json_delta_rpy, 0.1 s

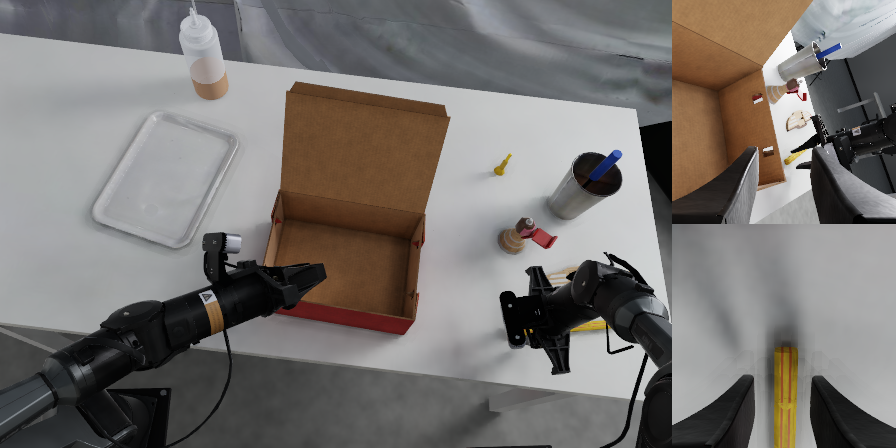R 234 -307 31, -2 7 -100, 97 23 0, 31. L 219 51 201, 57 -76 -31, -25 -52 82, 31. Camera -2 14 851, 42 2 -91, 14 -99 5

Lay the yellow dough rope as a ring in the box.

{"right": {"position": {"x": 0.1, "y": 0.1, "z": -3.2}, "grip": 0.32}, "left": {"grip": 0.32}}
